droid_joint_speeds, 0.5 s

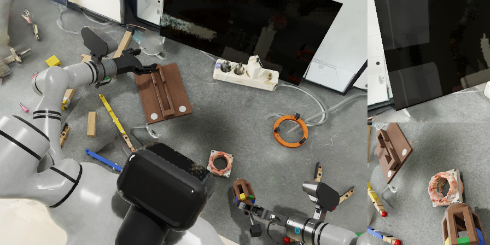R joints 11 65 -136 -96 -61 -46 162, 196 -144 104, 1 70 -71, 17 -70 -69, 26. L joints 1 -123 56 94 126 65 -130, 425 326 136, 78 -21 -58, -26 -97 1, 66. Camera 2 -65 1013, 32 19 -93, 51 -86 0

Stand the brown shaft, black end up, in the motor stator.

[0.59, -0.01, -0.18, 0.07, 0.15, -0.03, 1.07, 1.00, 0.00, 0.00, 0.00, 0.00, 0.00, 0.00, 0.00, 0.00]
